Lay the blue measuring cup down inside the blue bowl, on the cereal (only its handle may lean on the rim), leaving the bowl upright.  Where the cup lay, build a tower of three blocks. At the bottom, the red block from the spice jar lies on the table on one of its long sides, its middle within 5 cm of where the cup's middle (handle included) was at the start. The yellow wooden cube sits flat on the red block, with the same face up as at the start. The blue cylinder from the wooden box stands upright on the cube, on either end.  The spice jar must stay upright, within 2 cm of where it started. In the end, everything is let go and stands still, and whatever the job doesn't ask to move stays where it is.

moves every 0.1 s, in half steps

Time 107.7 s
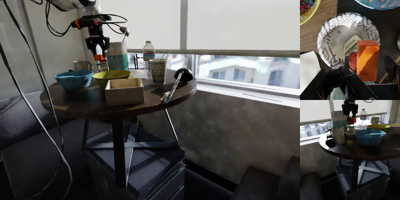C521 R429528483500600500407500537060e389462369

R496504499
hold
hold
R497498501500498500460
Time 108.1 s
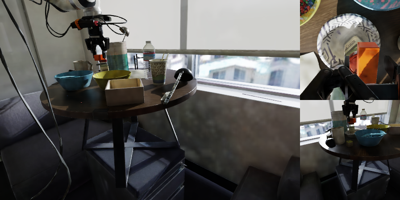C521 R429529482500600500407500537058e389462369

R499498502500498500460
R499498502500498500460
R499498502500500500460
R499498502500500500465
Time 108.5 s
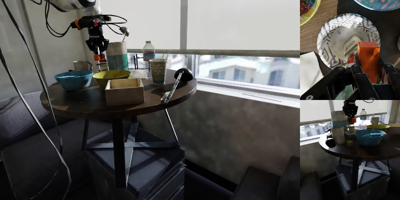C521 R429528482500600500407500536029e389462369

R499500502500500500471
R499500502500500500471
R499500502500500500471
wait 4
R499486502
R499474502
R499448502
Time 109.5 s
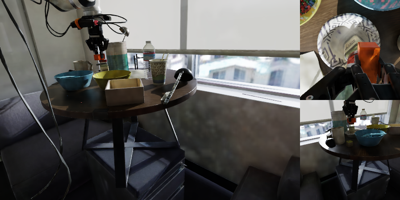C521 R429527482500600500407500536029e389462369

R499424502
R498434499
R496454501
R493480502
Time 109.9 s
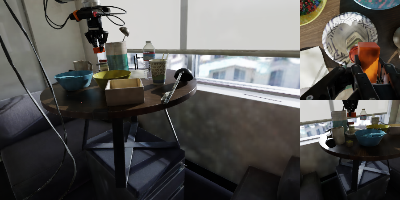C521 R430519482501600502407500537029e389461369

R492494504
R492498504
R493498502
R495498502
R495498502
R495498502
R495498502
R495498502
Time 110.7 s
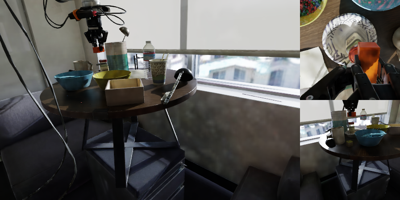C521 R430518482501600501407500536029e388462369

R496498505
R497500508
R499504508
R502504507
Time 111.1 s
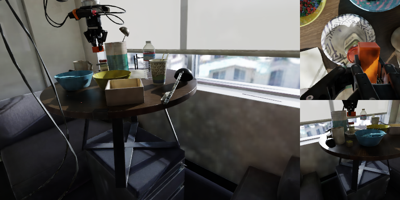C521 R429518482500600500407500536029e389463370

R503504503
hold
hold
hold
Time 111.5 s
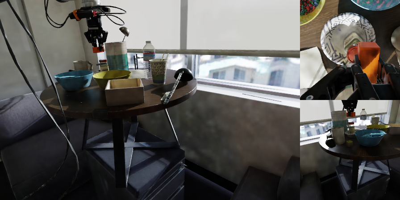C521 R429519483500600500407500536029e389463370

hold
R496504475
R490508450
R483514422
R480514400
R475514383
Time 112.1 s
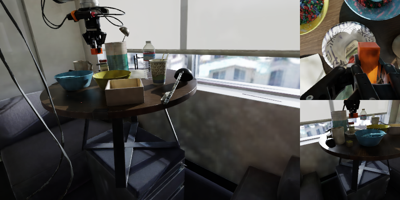C521 R428520476499600498407500536029e387458365

R480512402
R477514397
R476520394
R475524385
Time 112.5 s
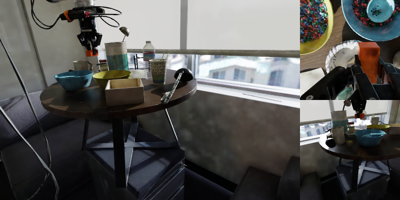C521 R425521466499600498407500536029e383452355

R479520403
R480520400507502498490
R479520397507502498490
R476524388507502498490
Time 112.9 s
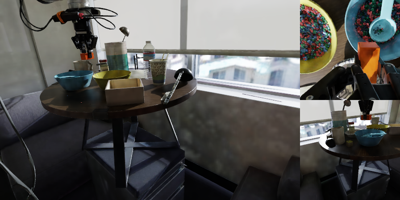C521 R423524455499600497407500536029e378446345

R481520404507500498490
R480518402507500498490
R478520399507500498490
R477522390507502498490
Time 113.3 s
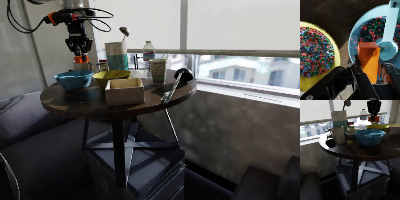C521 R420526441499600497407500535029e373443334

R481518409507502498490
R480518406508502496490
R479520403508502496490
R478524395508502496490
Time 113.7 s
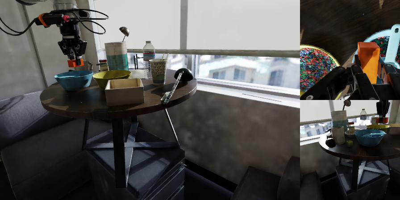C521 R417528430499600497407500536029e367442324

R482520413507500498490
R481520409508500496490
R480522406510502497490
R479526397510502497490
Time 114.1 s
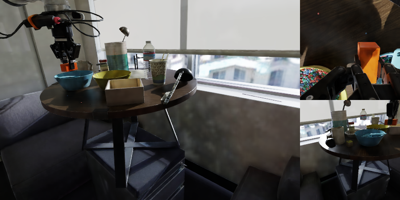C521 R415530418499600496407500536029e362442315

R484522414510502497490
R483532416510502497490
R481544415510502497490
R481554410508500496490
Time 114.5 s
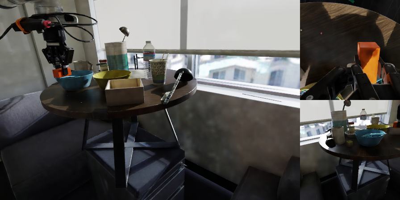C521 R412533408498600497407500536029e357443307

R485570427508500496490
R490574445508500496490
R496574465508502496490
R498556476508502496490
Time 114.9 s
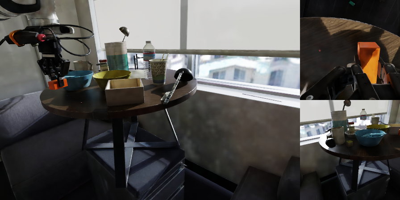C521 R410542401498600497407500536029e354444301

R502548484508502496490
R504540489508502496490
R505538491508502496490
R505536491507502498490
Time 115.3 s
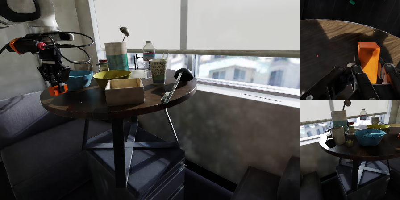C521 R410548400499600498407500536029e354444301

R505530491505502498490
R505530493
R506530496
R506532496
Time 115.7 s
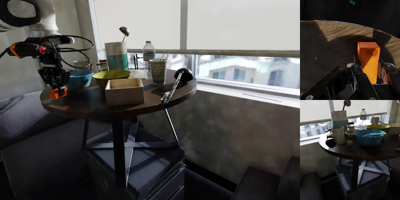C521 R410551399499600498407500536029e355444302

R506530496
R506524496
R506518496
R506514496
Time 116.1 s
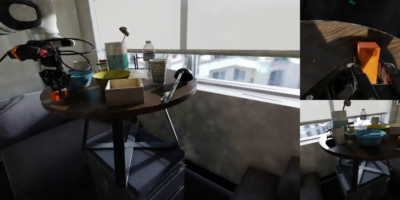C521 R410553399499600498407500536029e355444303

R504512495
R503512492
R500506494
R499502496
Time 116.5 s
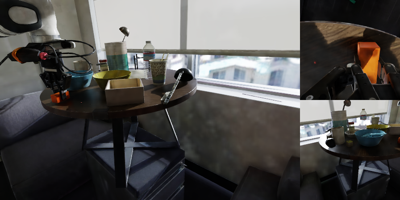C521 R410554399499600499407500537029e355444303

hold
hold
R501502498
R500506500
R498506499
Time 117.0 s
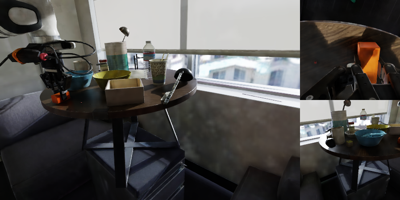C521 R411555399500600499407500537029e355444303

R498504499
R498502499502500501525
R498500499502500501525
R498500499502500501525
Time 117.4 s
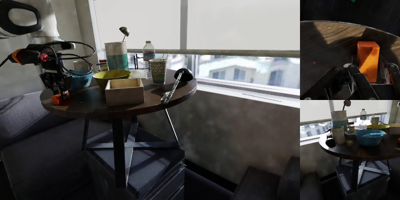C521 R411555399499600500407500537042e355444303

R498500499500500500517
R498500499501500498507
hold
hold
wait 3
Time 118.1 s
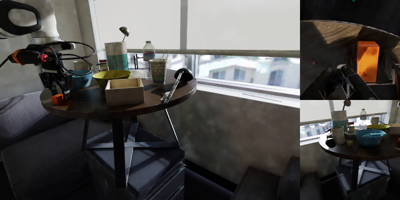C521 R410556399500600500407500536054e355444303

hold
hold
R501474498
R501452498
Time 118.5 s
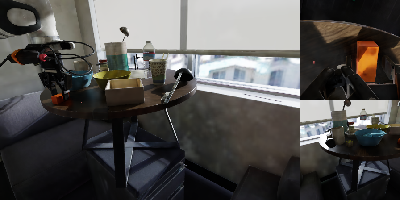C521 R410555399500600501407500536054e354444302

R501410498
R499374496
R495358515497496501492
R489358532499490502492
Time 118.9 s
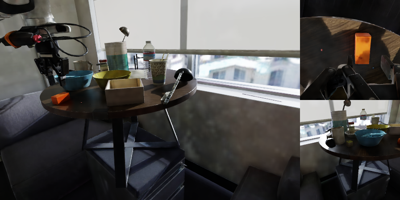C521 R411539400502600502407501536049e351446297

R479400558499480504494
R472442579499470504500
R467476588498466506500
R468496597495464507500
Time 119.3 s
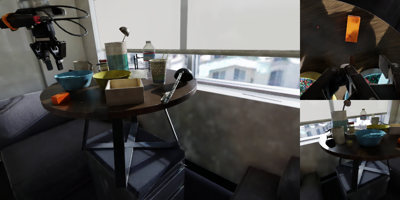C521 R407528409503600505403502524046e352446298

R472504605495464507500
R475504612498464506500
R483506590498474506500
R483506591498474506500
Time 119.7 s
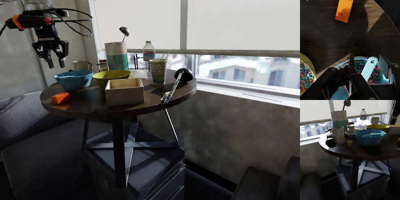C521 R403528421502600506400501508046e358443306

R481504597501470504500
R475504608501466504500
R480504588501474504500
R480506593499474504500
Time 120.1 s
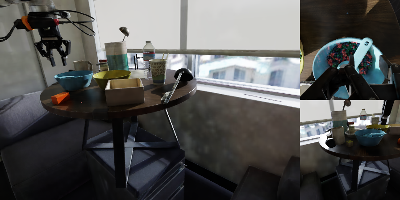C521 R399528431501600508400501494046e361442314

R481508597501470504500
R475508608501466504500
R480508588499474504500
R480510593499474504500
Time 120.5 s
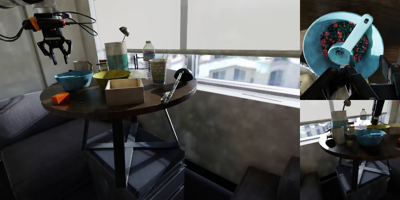C521 R396528442500600509402502481046e365441322

R478510598501472504500
R476510610501468503500
R481512591501474504500
R479518595499472504500
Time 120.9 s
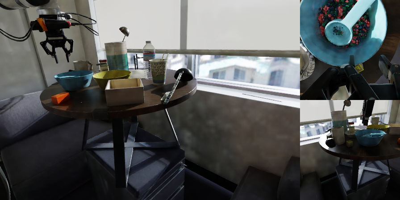C521 R393528453498599511405502468046e368442330

R478524598499470502500
R477526602501468503500
R479540596501466503500
R483548583501468503500
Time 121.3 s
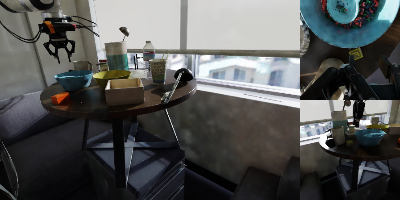C521 R390530464497599513411503454046e370444339

R488550570499470502500
R492540552499478502500
R494536540499482502500
R495534532499484502500
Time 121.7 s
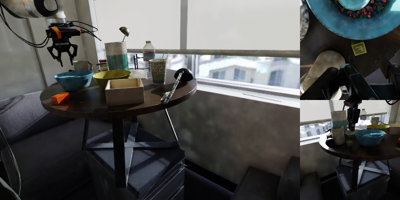C521 R389534469495599513417503444046e372445344

R494536528499486502500
R493536525499486502500
R494534523499488502500
R495534521499490502500
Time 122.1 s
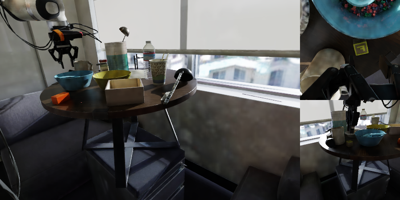C521 R389537471495599513420504440046e373446346

R493534519499490502500
R494536517499490502500
R495532513499492504500
R494528511499494504500
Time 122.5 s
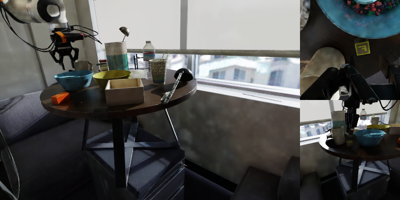C521 R388539472494599514423504437046e373446347

R495524509
R497522509
R497522508
R497522508
R497522508
R497522508
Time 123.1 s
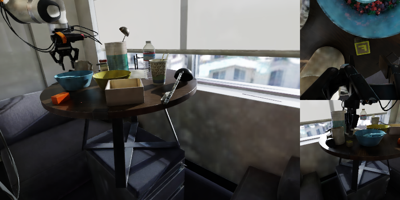C521 R388539472494599514423504436046e373447348

R497522508
R497520508
R500512506
R500504506
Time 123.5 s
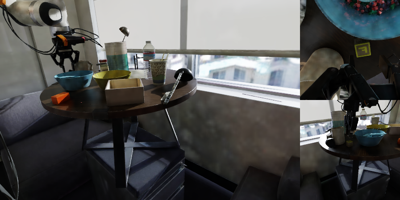C521 R388542473493599513423503436046e374447349

R501498504
R501494504
R501492504
R501492503
R501492503
R501492503
R501492503
R501492503
R501492503
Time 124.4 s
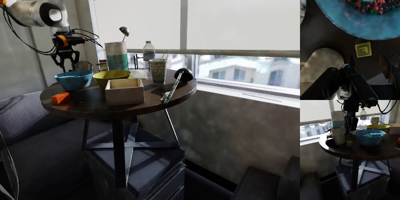C521 R388542473493599513423503436046e374447350

R499494502
hold
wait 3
R499520496
R499540496496502501500
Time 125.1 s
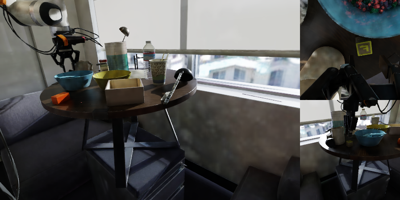C521 R388542473493599513424503436046e374448350

R499558496495502502500
R501570496
R501564498
R501554498
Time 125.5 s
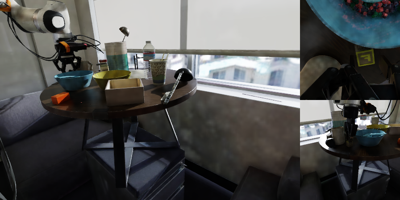C521 R388550473492599511423501436046e375449353

R501536498
R501524496
R501514496
R499512496
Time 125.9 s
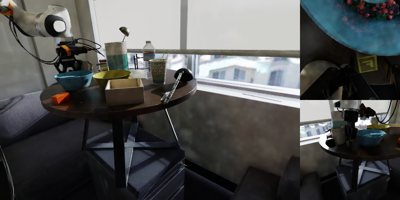C521 R388554473492599510423500436046e376450354

R499510496
R499508496
R499508497502500501460
R499508497502500501460
